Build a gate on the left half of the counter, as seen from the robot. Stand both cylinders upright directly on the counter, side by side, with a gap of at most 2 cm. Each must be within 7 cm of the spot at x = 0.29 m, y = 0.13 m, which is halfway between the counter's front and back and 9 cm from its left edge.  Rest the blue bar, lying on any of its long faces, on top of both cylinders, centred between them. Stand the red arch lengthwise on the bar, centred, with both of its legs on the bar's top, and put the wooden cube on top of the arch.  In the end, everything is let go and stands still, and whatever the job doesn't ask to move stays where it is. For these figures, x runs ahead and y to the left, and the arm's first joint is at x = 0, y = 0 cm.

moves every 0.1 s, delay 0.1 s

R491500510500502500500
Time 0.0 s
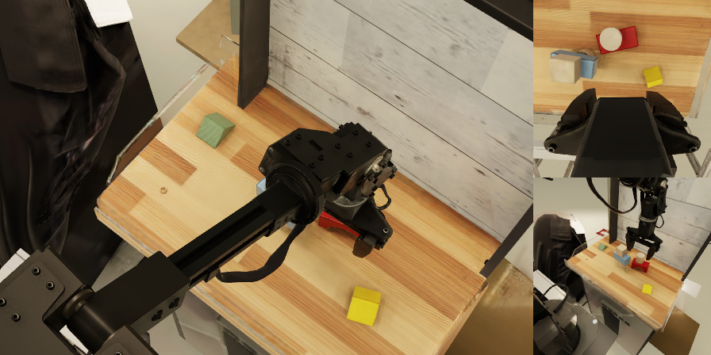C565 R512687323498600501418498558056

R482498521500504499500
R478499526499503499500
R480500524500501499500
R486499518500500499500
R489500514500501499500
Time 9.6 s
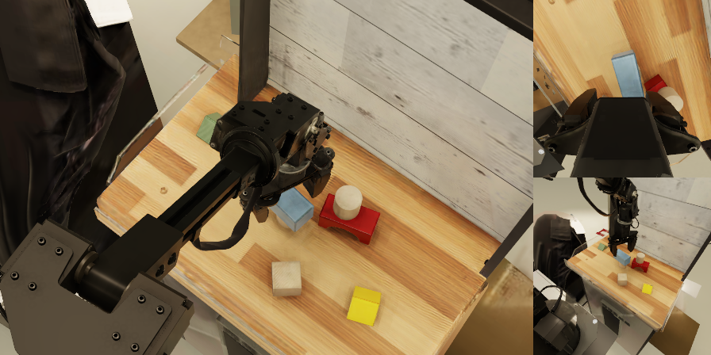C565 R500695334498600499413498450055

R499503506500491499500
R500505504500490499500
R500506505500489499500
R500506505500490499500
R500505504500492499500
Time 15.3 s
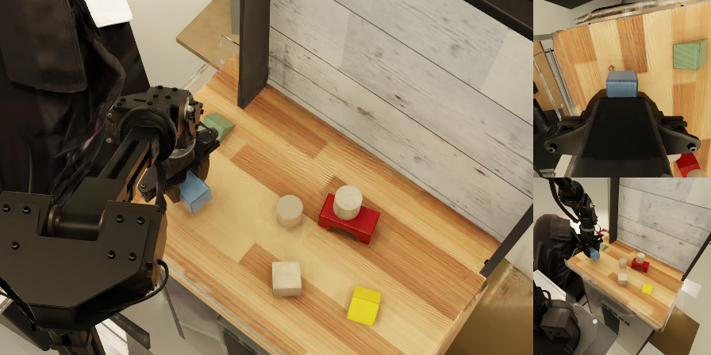C565 R473707342500600499426499433028

R500508500
R500508500
R500508501
R500507500
R500507499
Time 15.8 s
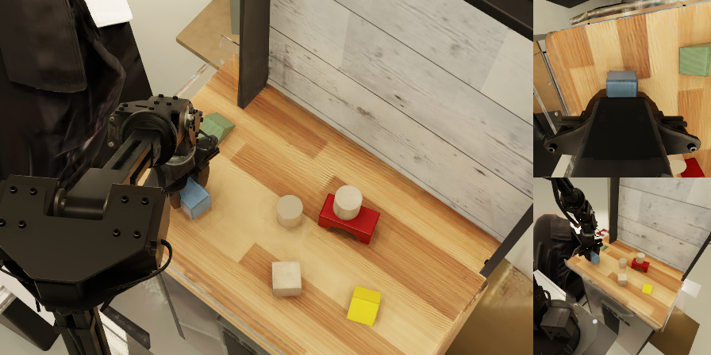C565 R473711342500600499426499432028

R500506500
R500503500
hold
hold
hold
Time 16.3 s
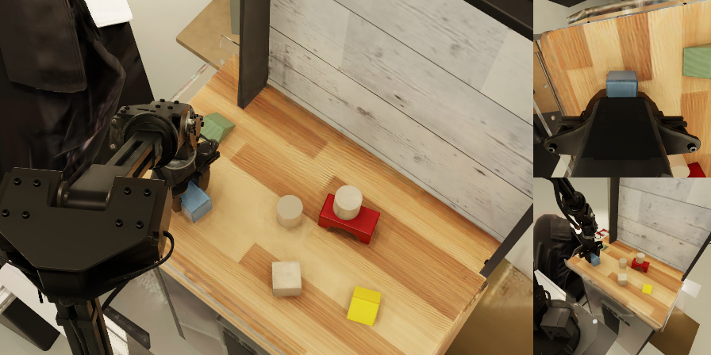C565 R473713342500600498426499432028

R500499501500501500528
R499499501500501500528
R500499500500501500523
R500499500500500500505
hold
hold
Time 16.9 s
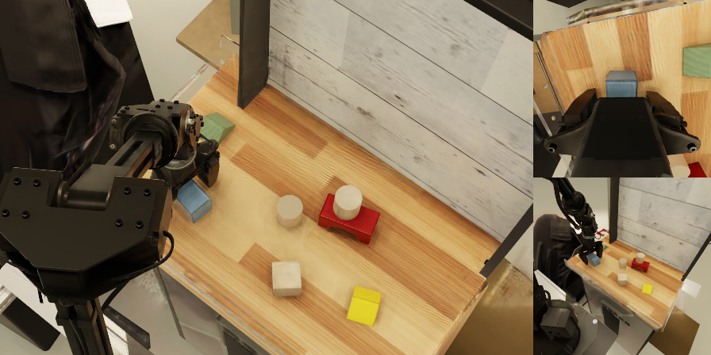C565 R473713342500600498426499433055

R500485500
R500471500
R509467500
R519469501
R530481499
R538491497
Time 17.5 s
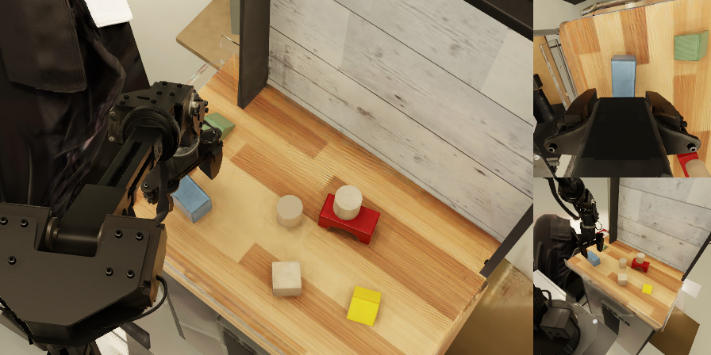C565 R476703340499600497427497432055

R535496496
R534498496
R532500496
R527501496
R522502497
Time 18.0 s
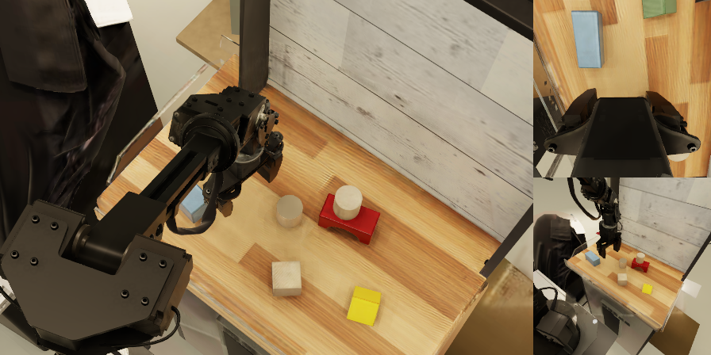C565 R491701338499600499426498432055

R519503497
R517503498
R514503499
R510501500
R508502500
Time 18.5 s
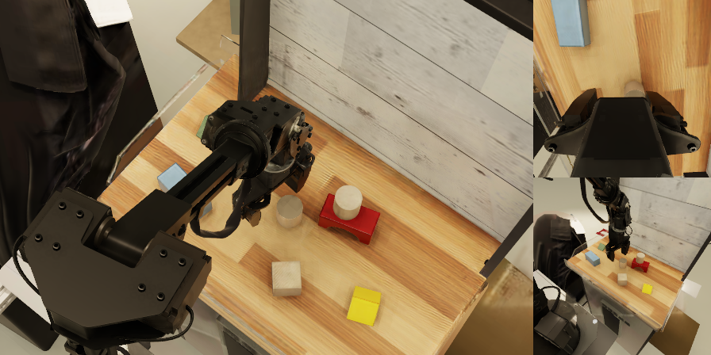C565 R497703336498600497426497433055

R508504500
R509505501
R509505500
R509505500
R506503501
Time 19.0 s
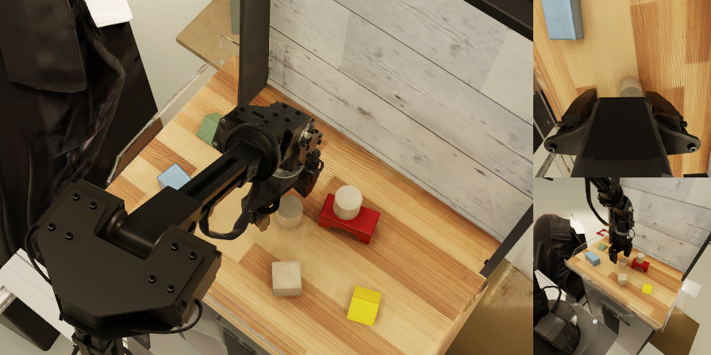C565 R499705336498600497426497433055

R504501501
R504499502
R503499501
R503499501
R504500501
R503500501
hold
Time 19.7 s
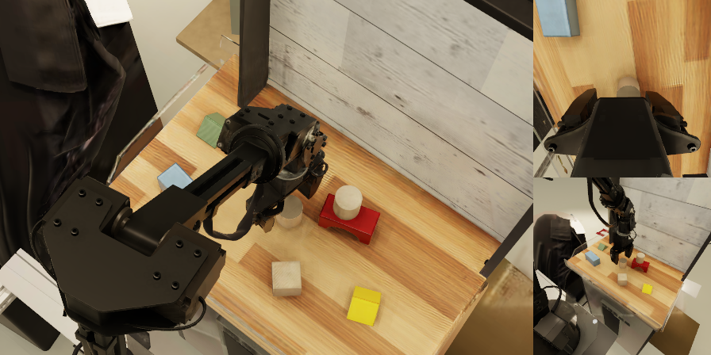C565 R500706336498600497426497433055

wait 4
R501506500
R500511500
R499512499
R499511498
R499509498
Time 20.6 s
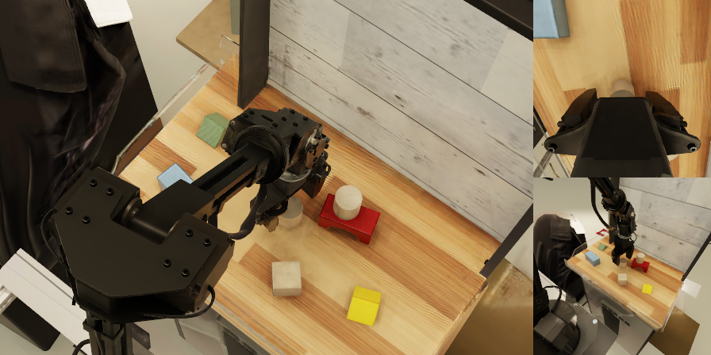C565 R501709337500600499426499433055

R498509498
R498509498
R497510497
R497508496
R497505496
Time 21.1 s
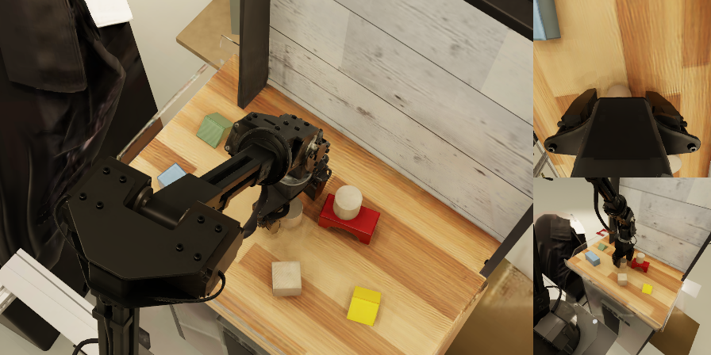C565 R502712338500600500426500433055

R497503497
R497502497
R497502497
R497502497
R498501498
hold
R498501498
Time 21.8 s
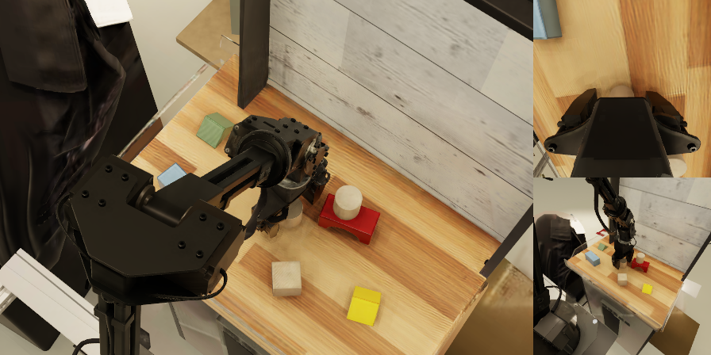C565 R501713337500600499426499433055

hold
hold
hold
hold
R500500501500500500460
R500499501500500500460
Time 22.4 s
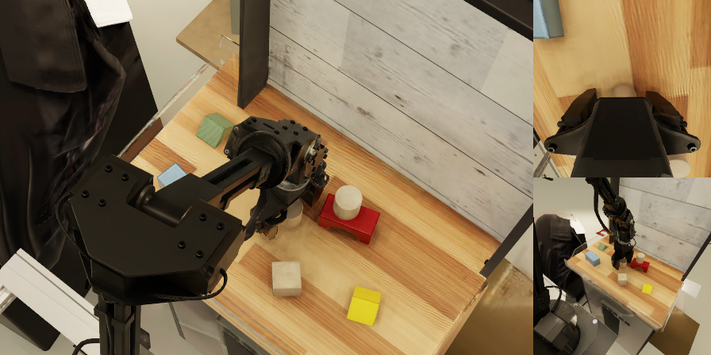C565 R501713336499600498426498433048

R501500500500500500460
R501500500500500500472
R500500500500500500472
R500499501500500500472
R500490500
R500481501
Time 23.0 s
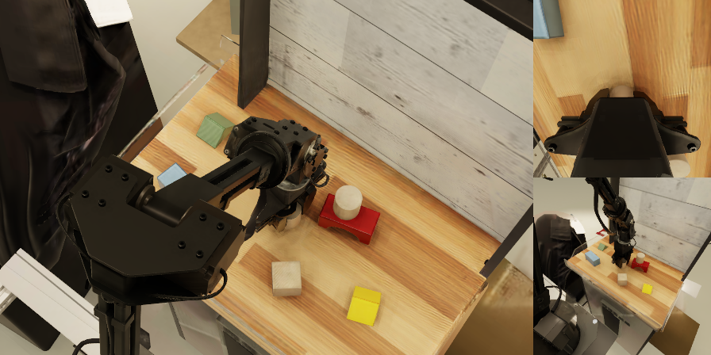C565 R501713336499600498426498433028

R492480510
R485480520
R479487527
R476494528
R485498517
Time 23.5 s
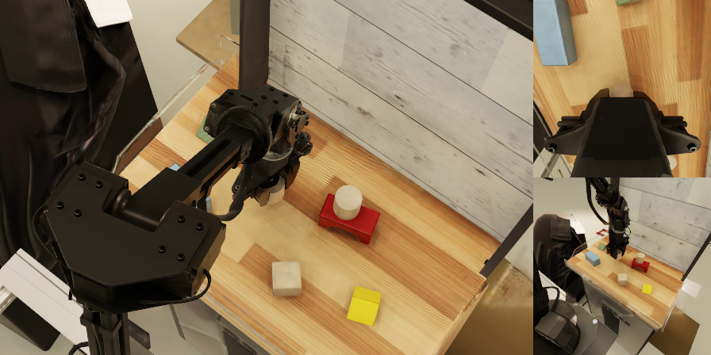C565 R495706343499600498425498434028

R487501513
R486501515
R489501512
R492504510
R493507509
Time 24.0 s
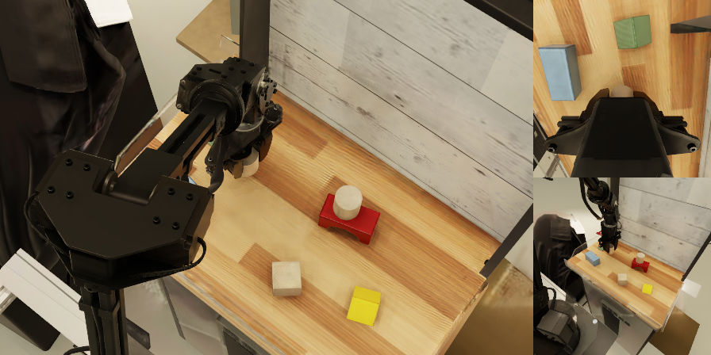C565 R489707350499600499426498433028

R494506508
R497507504
R499506503
R500507502
R501507501
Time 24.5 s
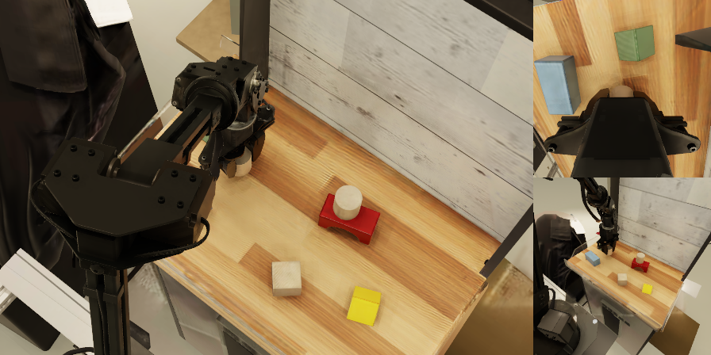C565 R487710351499600497426497433028

R500507501
R500507501
R500506501
R500502501
hold
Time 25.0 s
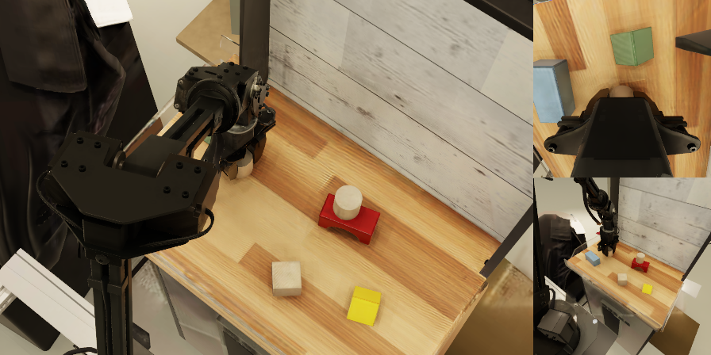C565 R488713352499600498426498433028

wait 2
R499500501500500499528
R500499501500500499528
R500499501500500500523
R501500500500500500505
hold
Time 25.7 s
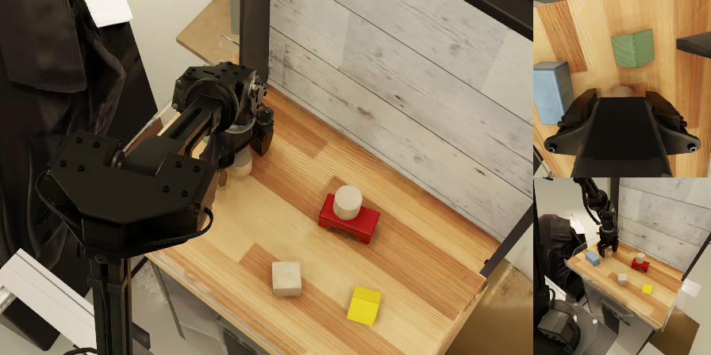C565 R487713352499600498426498433054

hold
R500485500
R500471500
R509463496501502500500
R517459495502504499500
R527470489502505499500
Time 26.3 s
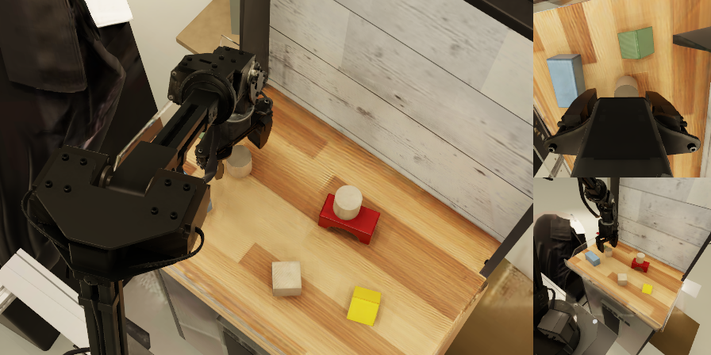C565 R487704350498600496425496434055

R534480486502504499500
R536486482500505499500
R522491489500503499500
R523494488500503499500
R528496485500503500500
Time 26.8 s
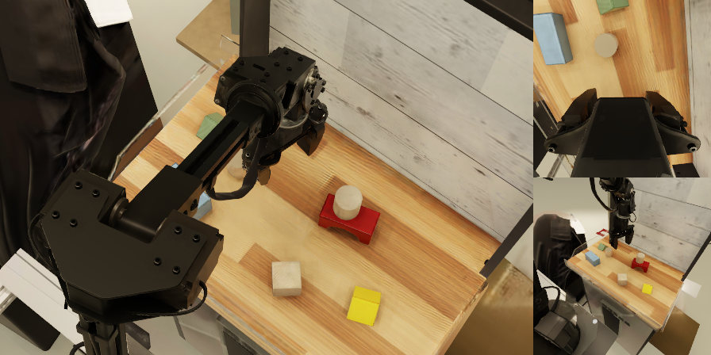C565 R500697345498600498421497439055

R529495485501504499500
R525496487501504499500
R520498489500503499500
R517499492500503499500
R515498493
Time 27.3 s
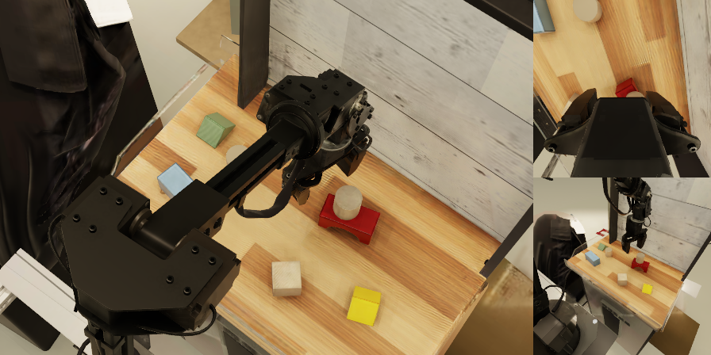C565 R510696339498600498418497443055

R510498496
R508500496500502500500
R508502497
R508504496500502500500
R508504496
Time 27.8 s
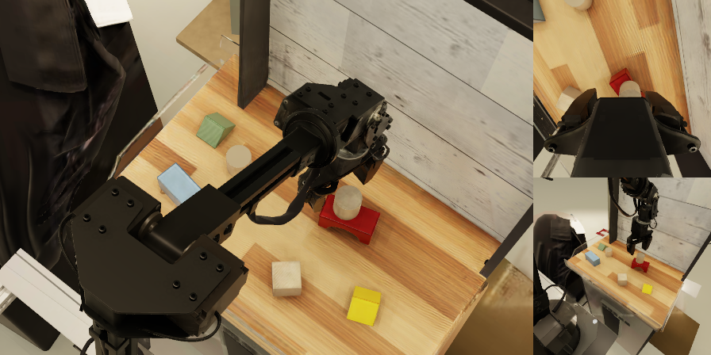C565 R514697337498600498416497445055

R508504496500502499500
R506504497
R504502498
R503501499
R502501498
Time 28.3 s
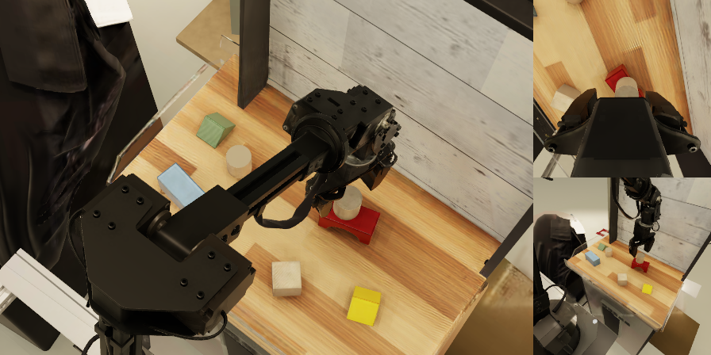C565 R515698336498600499415498447055

R502500498
R503500499
R502500499
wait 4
R500506500
R500511500
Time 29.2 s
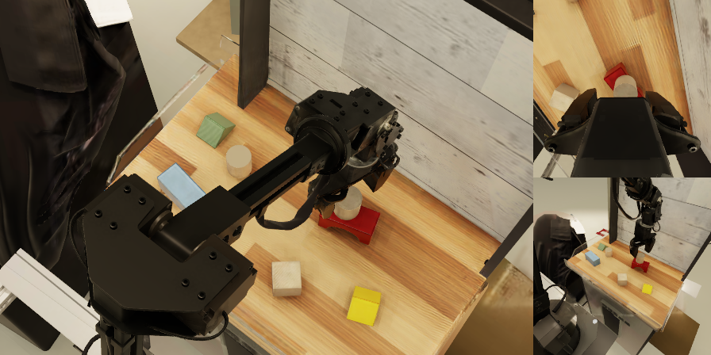C565 R516698336499600499415499447055

R500512500
R498512498
R498510498
R498510498
R498510499
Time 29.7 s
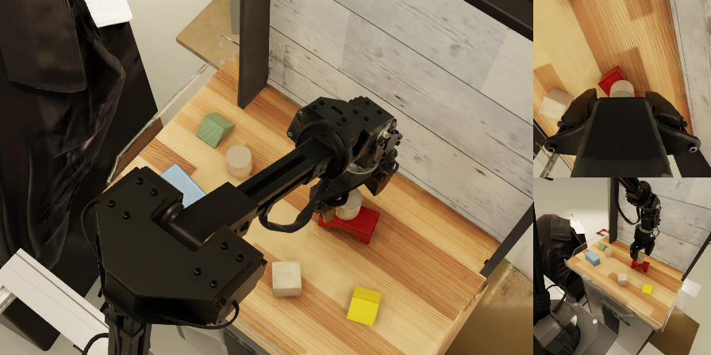C565 R517702336500600500415500447055

R498510498
R498508498
R498505498
R498502499
R498502499
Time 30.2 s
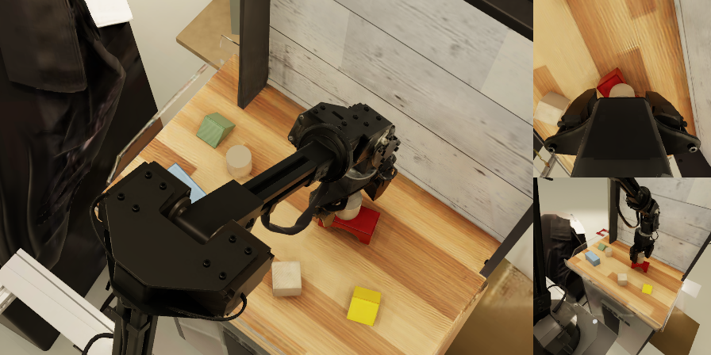C565 R517705336499600499415499447055

R498502499
R498502499
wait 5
R500500501500500500460
R499500500500500500460
R500499500500500500460
R500500500500500500472
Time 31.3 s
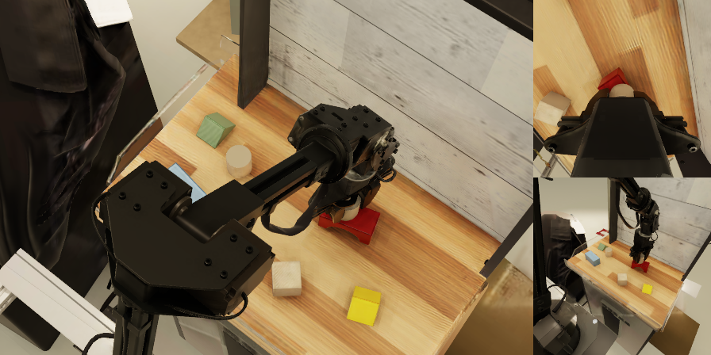C565 R517706336499600499415499447028

R500499500500500500472
R500500500500500500472
R500490500
R500481500
R489479505500498500490
R479478510501496500490
R471487514501495499490
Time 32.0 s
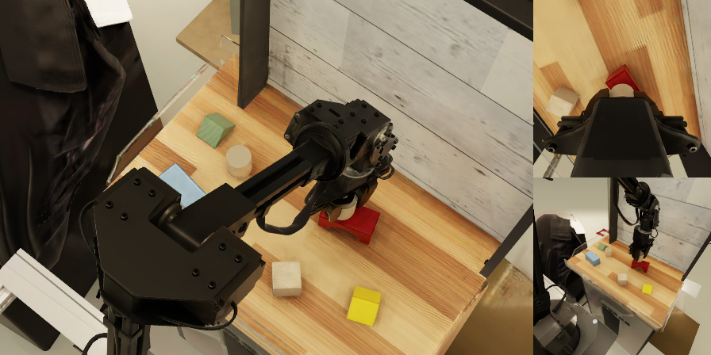C565 R514701335498600497416496447028

R466496515501495499490
R471499512501496500490
R473503510500495500490
R471507512501495499490
R480505508501497500490
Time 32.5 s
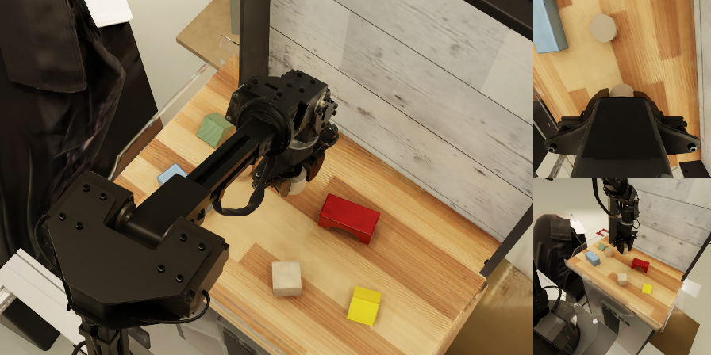C565 R501700342498600497419497441028

R485508505500496500490
R486513505500496500490
R490510504
R493511503500497500490
R496513502500497500490
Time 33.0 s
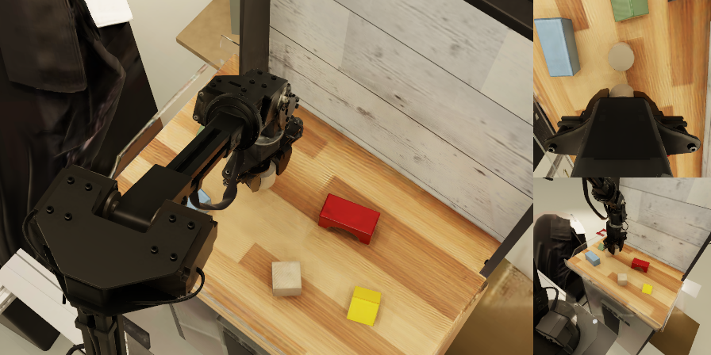C565 R494704344499600499423499436028

R496511500499497500490
R497510500
R498509501
R498509500
R499508500
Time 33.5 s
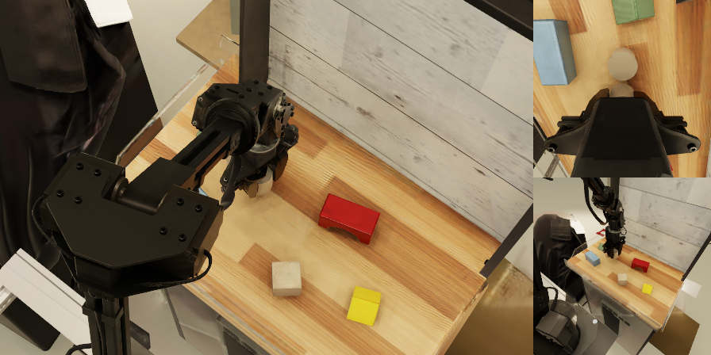C565 R494709345500600498424499435028

R499508500
R499508501
R499506500
R499503500
R498501501
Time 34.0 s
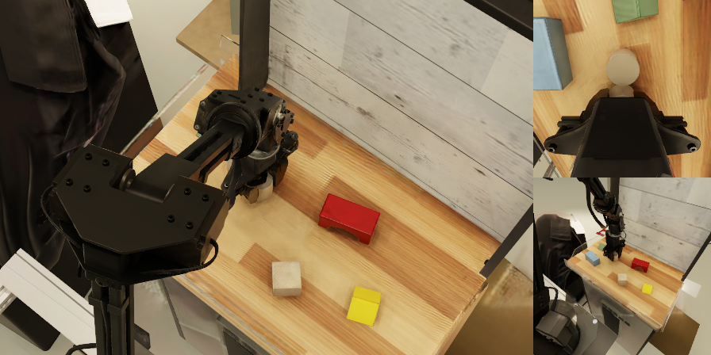C565 R494712344500600498425498434028

hold
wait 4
R500499500500500500528
R500499500500500500528
R500499500500500500523
R500499500500500500505
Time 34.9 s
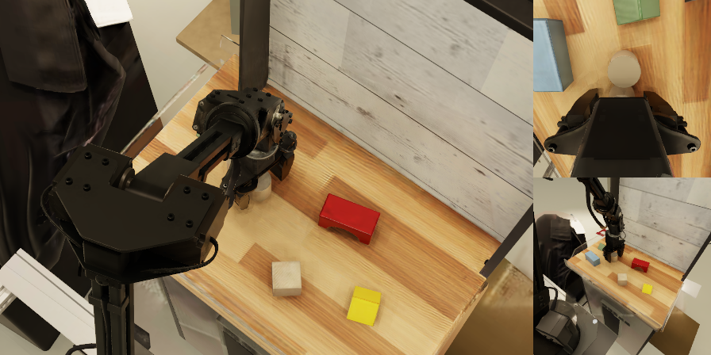C565 R493713344500600498425498434052

hold
hold
R500486500
R500472501
R491468500
R482470501
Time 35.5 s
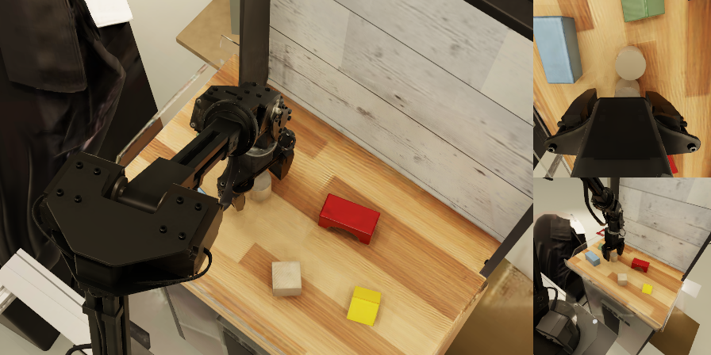C565 R492708343498600496425496434055

R472482499
R471494498
R475500496
R481501496
R484502498501499500500
